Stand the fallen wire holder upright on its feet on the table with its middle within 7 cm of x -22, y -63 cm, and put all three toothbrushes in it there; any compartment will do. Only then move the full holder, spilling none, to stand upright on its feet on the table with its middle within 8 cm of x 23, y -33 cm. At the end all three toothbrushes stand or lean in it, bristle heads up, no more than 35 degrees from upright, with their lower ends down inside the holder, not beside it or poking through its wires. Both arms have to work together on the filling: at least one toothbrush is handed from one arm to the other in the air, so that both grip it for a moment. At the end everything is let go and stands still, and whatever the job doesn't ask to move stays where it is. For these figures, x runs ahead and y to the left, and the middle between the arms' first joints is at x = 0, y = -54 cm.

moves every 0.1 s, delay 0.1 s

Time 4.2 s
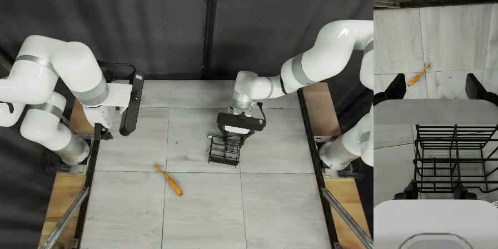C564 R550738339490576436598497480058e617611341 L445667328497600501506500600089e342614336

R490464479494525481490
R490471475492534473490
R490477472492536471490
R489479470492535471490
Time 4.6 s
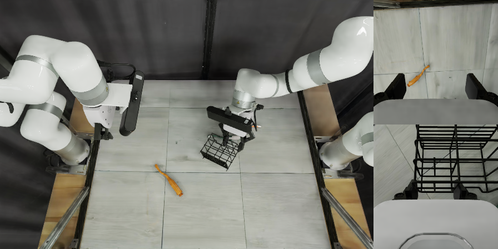C564 R546725330487574434573462443058e625606337 L445667328497600501506500600089e342614336

R488481468491535470490
R488482467491535470490
R488484466491534470490
R488485465490534469490
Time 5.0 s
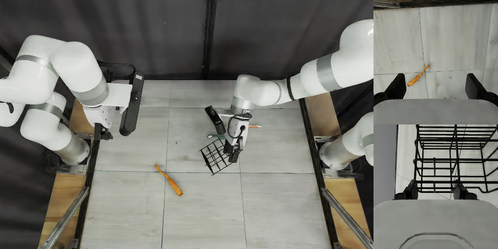C564 R541718317485572432506432427058e629604333 L445667328497600501506500600089e342614336

R488487465489533469490
R487488465489533469490
R486490465490533468490
R486491464489532468490
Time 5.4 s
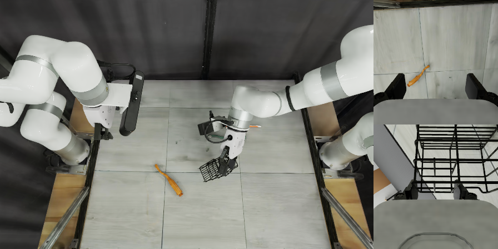C564 R536713303483569430437437454058e630604330 L445667328497600501506500600089e342614336

R487494463489532468490
R487498464489532467490
R487504463489529469490
R487510463489527471490
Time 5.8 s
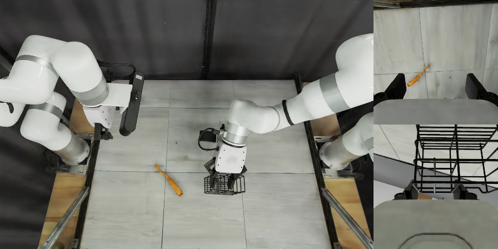C564 R531711288480566427403476505058e627605327 L445667328497600501506500600089e342614336

R493522475493516482490
R497531487498505493490
R499524497500502497490
R500512498
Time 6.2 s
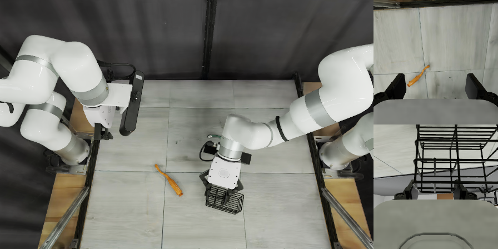C564 R528719279480564426404500526058e620608325 L445667328497600501506500600089e342614336

R499503500
hold
hold
hold
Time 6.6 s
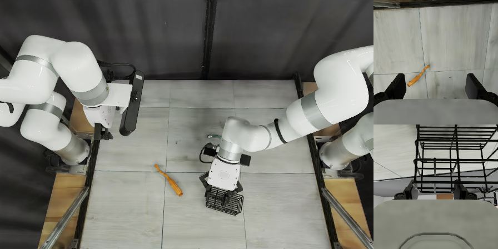C564 R528721279480565426404500526058e619609324 L445667328497600501506500600089e342614336

R499502500
R499505500
R500504500500500500523
R500501500500500500523
R500500500500500500521
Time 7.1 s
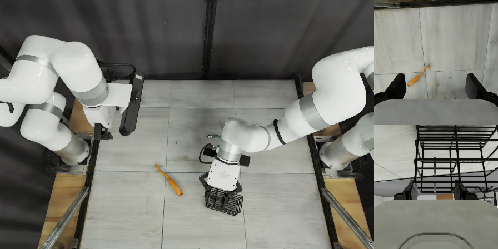C564 R528723279480564426403500526066e618610324 L445667328497600501506500600089e342614336

R500500501500500500507
hold
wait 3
R501497504
R502493507
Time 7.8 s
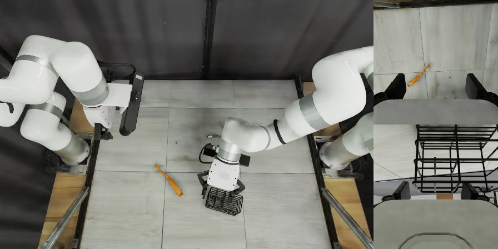C564 R528722279480564426403500526080e618609325 L445667328497600501506500600089e342614336

R504485517
R507479525
R507478539503496502460
R509480547507490503460
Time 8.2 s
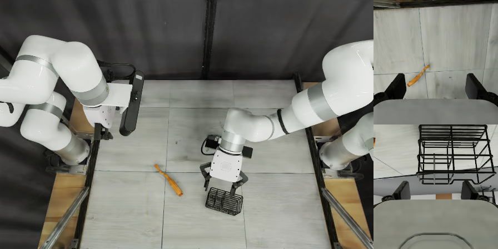C564 R531716287482565426403500523075e623607327 L445667328497600501506500600089e342614336

R506488554512481505468
R503495555516472508487
R501502556515468507500
R502505555514467505500
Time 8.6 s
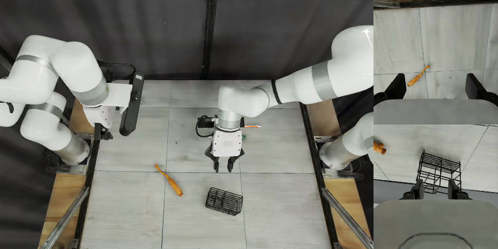C564 R535713308501578437401490486039e623607330 L445667328497600501506500600089e342614336

R501509556512466503500
R500511554510465502500
R500517553508465500500
R501520550506464498500
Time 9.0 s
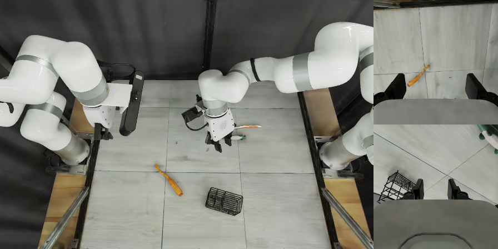C564 R537717332527587459424493436039e612613333 L445667328497600501506500600089e342614336

R501527544504467497500
R500531537503470496500
R500530522501482496500
R499526509500493498500
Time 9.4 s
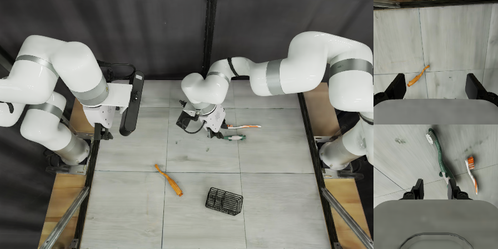C564 R538728349545587480461499408039e601623335 L445667328497600501506500600089e342614336

R500514504
R501504500
hold
hold
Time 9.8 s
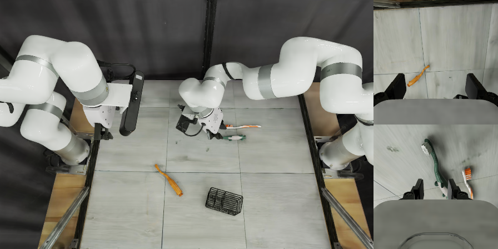C564 R538733351547587482465500406039e598626336 L445667328497600501506500600089e342614336

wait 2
R500506500
R501510500
R502516499
R501519499
R502519499
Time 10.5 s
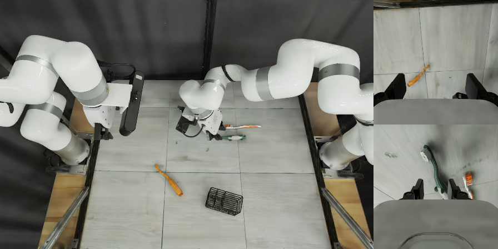C564 R538737351546587482465500406039e597628336 L445667328497600501506500600089e342614336

R502516499
R501511499
R501507499
R500504500500500500461
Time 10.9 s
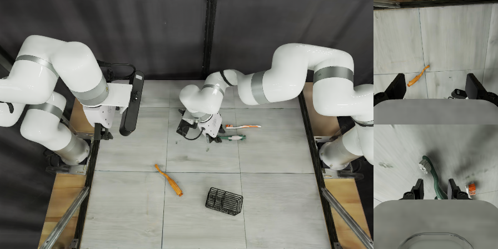C564 R538743351547587482465500406039e595630336 L445667328497600501506500600089e342614336

R500502500500500500461
R500501500500500500473
R500500500500500500492
R500500500500500500493
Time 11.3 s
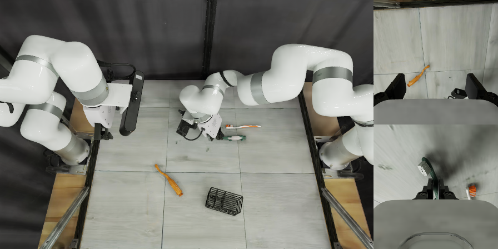C564 R538743351546587482465500406008e595630336 L445667328497600501506500600089e342614336

R500500500500500500493
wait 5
R500495500
R500489500
R500471495497497501493
R500457490493495501493
R499452479482487506493
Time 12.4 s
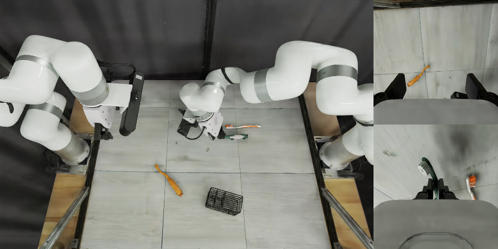C564 R539736349548586481468497405008e597627336 L445667328497600501506500600089e342614336

R500455471472480510493
R503458464469478512493
R503462462468478514493
R503463459469479517493
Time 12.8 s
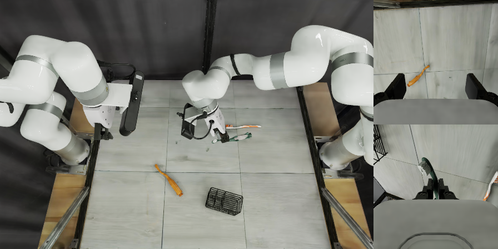C564 R540718336544580460500455411008e604620339 L445667328497600501506500600089e342614336

R504465460469480519493
R506466457470480521493
R506469457470482522493
R506470455471484524493
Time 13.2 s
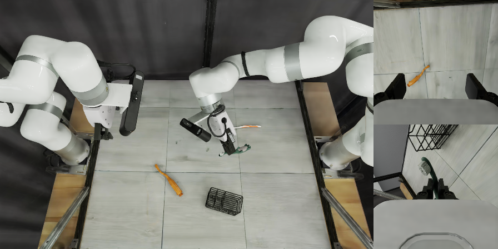C564 R541703317538568437542427447008e611615341 L445667328497600501506500600089e342614336

R506472456472485525493
R508474454473487528493
R508477453473489529493
R509484453477491527493
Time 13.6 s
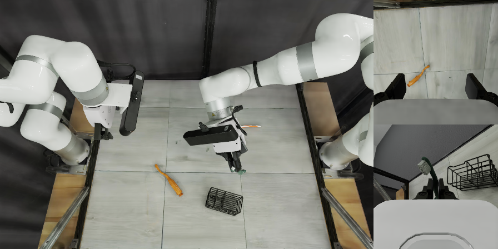C564 R543691298529550418579440491008e617611340 L445667328497600501506500600089e342614336

R508491452481493524493
R508504467489496514493
R507515482496498505493
R503511493
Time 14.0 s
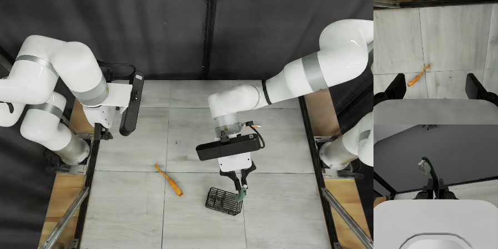C564 R545689282523537410593466510008e620609338 L445667328497600501506500600089e342614336

R502503497
hold
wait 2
R499503500
R498505500
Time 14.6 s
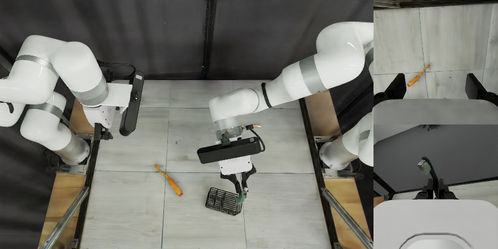C564 R545691281523537410593466510008e619609338 L445667328497600501506500600089e342614336

R499512500
R500518500
R501526500
R501530500
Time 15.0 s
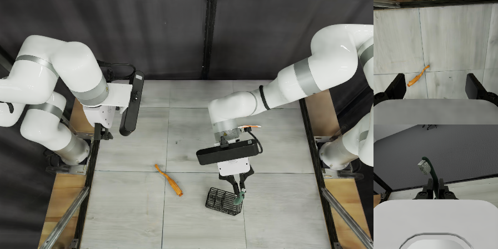C564 R545696281523537410594467510008e616611339 L445667328497600501506500600089e342614336

R501532499
R501532499
R501528499
R501523500
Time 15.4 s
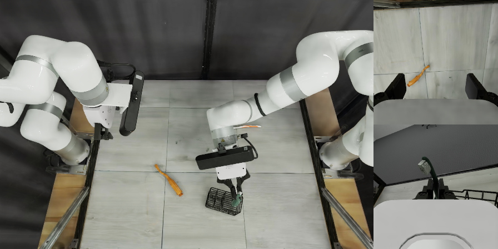C564 R545709281523537410594466510008e611615341 L445667328497600501506500600089e342614336

R501515500
R501509500
R500504500
hold
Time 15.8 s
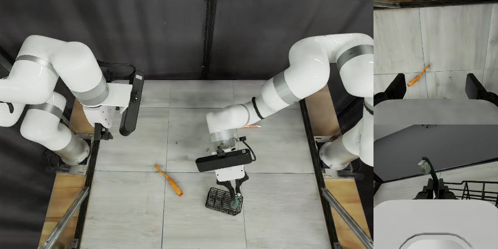C564 R545714281523536410593466510008e608617341 L445667328497600501506500600089e342614336

hold
hold
hold
R500500500499500501522
R500500500499500501522
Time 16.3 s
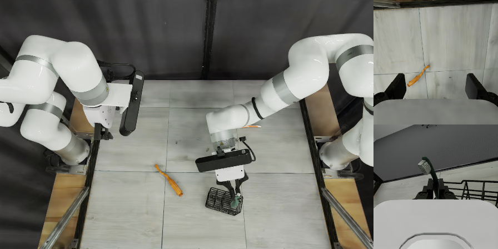C564 R545715281523536410594466511009e607618341 L445667328497600501506500600089e342614336

R500500500500500500519
R500500500500500500506
hold
hold
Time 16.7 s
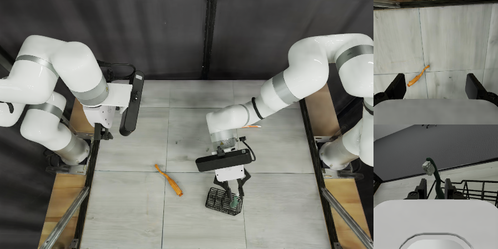C564 R545715281523536410594467511029e607618342 L445667328497600501506500600089e342614336

hold
hold
R499498503 L505508497500501500460
R498496507 L510515494500501500460
R496491516 L519533488498506498460
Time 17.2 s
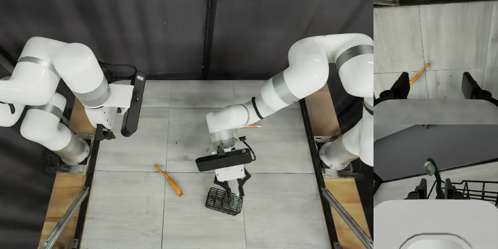C564 R545714281523536410594467511029e608617342 L447669328498600500507500600070e343613336

R493487523 L527545483497511496478
R491482533502500501500 L527556482497513496490
R491478539503500501500 L529559481497515495500
R499477545512501504500 L527562482497515495500
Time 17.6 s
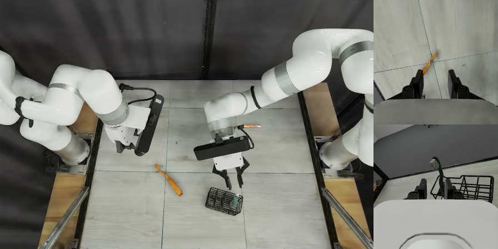C564 R544708292525537410593466512029e610616343 L460686320508600496524502597039e350609337

R509480549520501506500 L526563483497515495500
R518479545521501507500 L523564484498515495500
R522482543520501506500 L521566485498515495500
R519487530513501504500 L515565489499513496500
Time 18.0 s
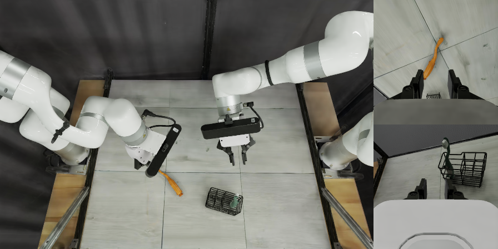C564 R548701311521561423596471503029e623608340 L474710312518598488547502588039e368603337

R512491519506501502500 L510563493500510497500
R507497509 L503547497500506499500
R502498503 L498532501
L500514501
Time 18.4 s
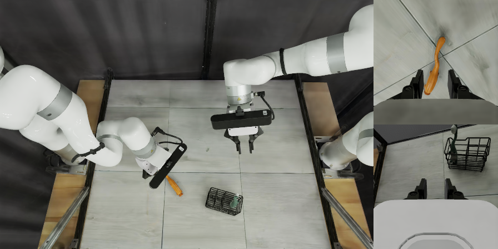C564 R552698318518568429596474500029e631604338 L478731309521596485558500582039e389601332

L500505500
hold
hold
hold
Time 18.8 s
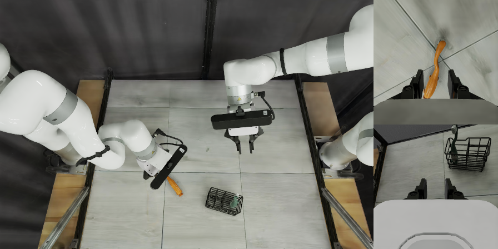C564 R553698318518568429596474500029e631604338 L478734309521597485558500582039e393601330

L500505500
L500510500
L499517501
L500520500
L499519499
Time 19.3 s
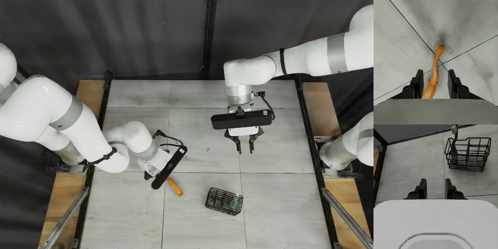C564 R553698318518568429596474500029e631604338 L478738310521596485557500582039e397602327

L499515498
L500511499
L500508499
L500503499500500500462
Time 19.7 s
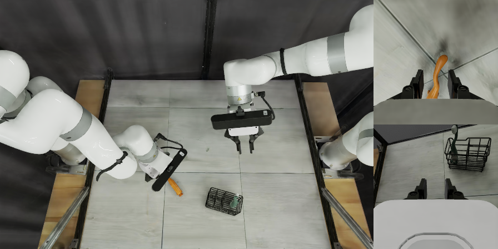C564 R553698318518568429596474500029e631604338 L478744310521597485558500582039e403604323

L500501499500500500462
L501500500500500500474
L500500500500500500491
L500500500500500500492
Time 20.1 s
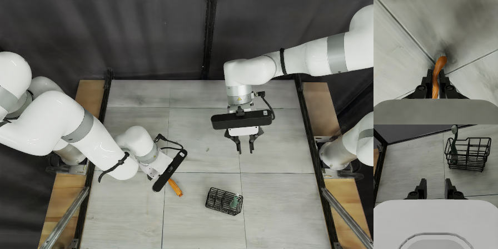C564 R553698318518568429596474500029e631604338 L478745310521597485558500582010e404604323

L500500500500500500492
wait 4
L500495500
L500490500
L501477500501501499492
L503467500501502498492
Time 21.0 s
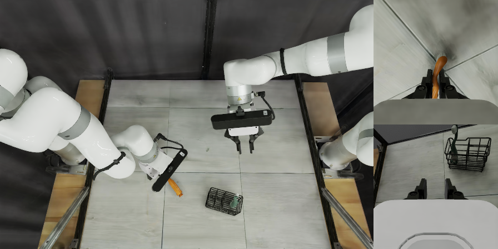C564 R553698318518568429596474500029e631604338 L478741309521597485558500581010e400603325

L510457498504510491492
L517453496508517486492
L522452490513524482492
L526451488518528479492
